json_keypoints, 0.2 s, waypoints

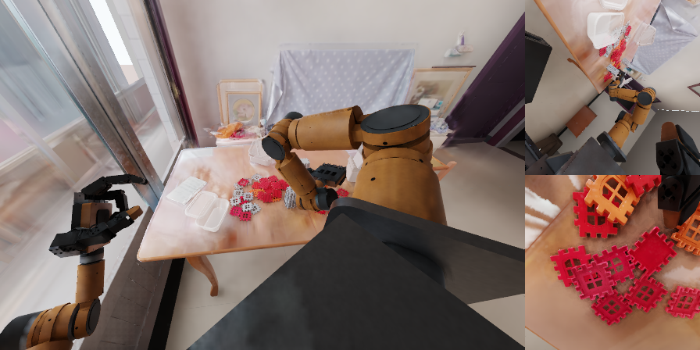R 401 -715 13, -1 -9 -100, 40 91 -8, 56, tips -95 -74 149, -112 -134 149, -86 -149 146, -38 -91 42, -19 -109 35. L 523 40 329, -39 -92 2, 92 -39 10, 69, tips -93 70 152, -117 143 154, -92 160 151, -37 91 42, -18 109 35. Base. Head -38 42. Camera 79 -39 686, 59 -46 -66, -61 -79 0
{"right": {"points": [402.4, -704.7, 132.5, 386.0, -750.0, 16.2, 416.8, -680.4, 9.8], "thumb": [-94.6, -73.7, 149.1], "index": [-112.5, -134.2, 149.1], "middle": [-85.7, -149.0, 146.1], "ring": [-37.7, -90.5, 41.7], "little": [-18.9, -109.0, 34.7]}, "left": {"points": [569.6, 150.5, 326.0, 563.8, 22.9, 332.9, 482.0, 57.2, 324.4], "thumb": [-93.5, 70.3, 152.1], "index": [-117.3, 142.9, 154.0], "middle": [-91.9, 160.1, 151.1], "ring": [-37.4, 90.8, 41.6], "little": [-18.4, 109.1, 35.0]}, "base": [0.0, 0.0, 0.000], "head": [-0.663, 0.733]}

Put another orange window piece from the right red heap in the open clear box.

{"right": {"points": [402.1, -704.8, 139.6, 385.8, -749.5, 23.2, 416.3, -681.0, 16.9], "thumb": [-94.5, -73.0, 149.8], "index": [-112.3, -134.0, 149.0], "middle": [-85.1, -148.2, 145.8], "ring": [-37.7, -90.7, 42.1], "little": [-18.8, -109.0, 35.3]}, "left": {"points": [569.5, 150.6, 325.7, 563.3, 23.1, 332.6, 482.5, 57.0, 324.1], "thumb": [-93.3, 70.4, 152.0], "index": [-117.6, 143.2, 154.0], "middle": [-92.0, 160.2, 151.0], "ring": [-37.3, 90.9, 41.8], "little": [-18.4, 109.2, 35.2]}, "head": [-0.661, 0.733]}
